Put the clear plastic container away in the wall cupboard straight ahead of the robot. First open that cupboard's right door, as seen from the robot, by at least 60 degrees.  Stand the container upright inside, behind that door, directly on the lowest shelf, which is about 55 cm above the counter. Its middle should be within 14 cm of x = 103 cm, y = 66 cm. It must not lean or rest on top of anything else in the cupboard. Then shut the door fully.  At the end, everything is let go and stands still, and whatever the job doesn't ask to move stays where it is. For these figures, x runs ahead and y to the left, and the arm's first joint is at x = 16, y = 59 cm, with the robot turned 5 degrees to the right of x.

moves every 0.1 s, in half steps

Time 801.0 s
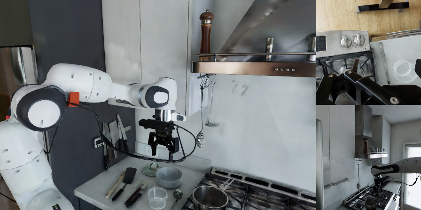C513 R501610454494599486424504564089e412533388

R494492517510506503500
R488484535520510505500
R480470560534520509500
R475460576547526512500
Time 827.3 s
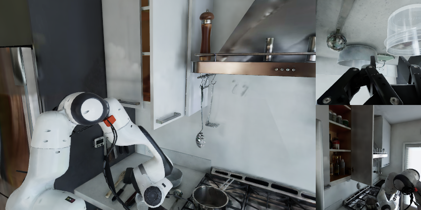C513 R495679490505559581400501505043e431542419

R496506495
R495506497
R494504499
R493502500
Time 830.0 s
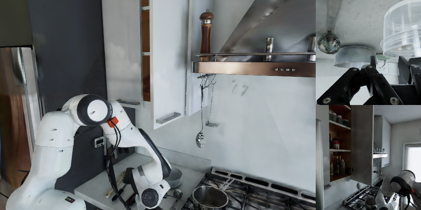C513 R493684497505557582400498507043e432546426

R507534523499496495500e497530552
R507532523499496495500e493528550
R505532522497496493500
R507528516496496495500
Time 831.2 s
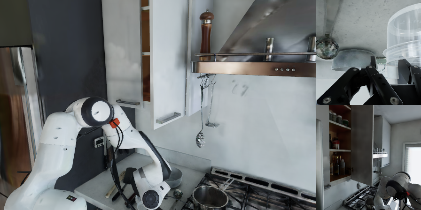C513 R493689500505557582400500506043e432550433

hold
hold
R501496498
R501494498
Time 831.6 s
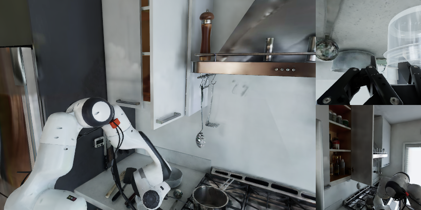C513 R494689501505557582400501505043e432550434

R499494497
R498496499
R498496499
R498496499
R498496499
R498496499
R498496499
R498496499
R498496499
R498496499
R498496499
R498496499
R498498499
hold
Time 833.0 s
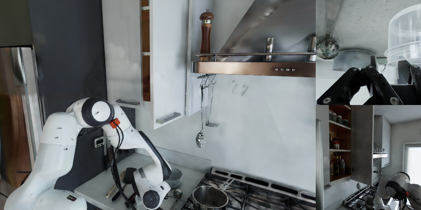C513 R494689501505557582400501506043e432550433

hold
hold
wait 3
R499500502499500502460
R500500500499500502460
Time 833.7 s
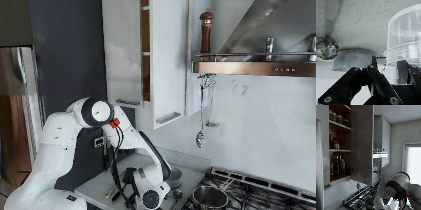C513 R494689500505557582400500506035e432550433

R500500500499500502461
R500500500499500502470
R500500500499500502479
R500500500499500502488
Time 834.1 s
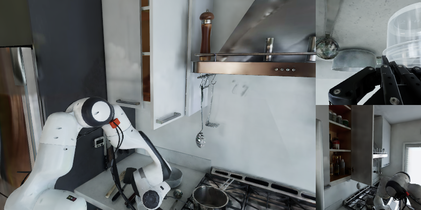C513 R494688501505557582400500506005e432550433

R498502499497500501495
R498502499497500501495
R498502499497500501495
hold
hold
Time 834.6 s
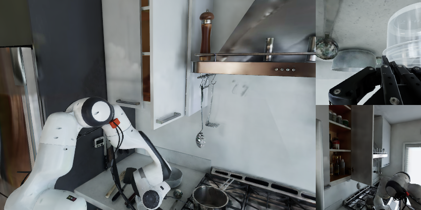C513 R493688500505557582400500506005e432550433

hold
hold
hold
hold
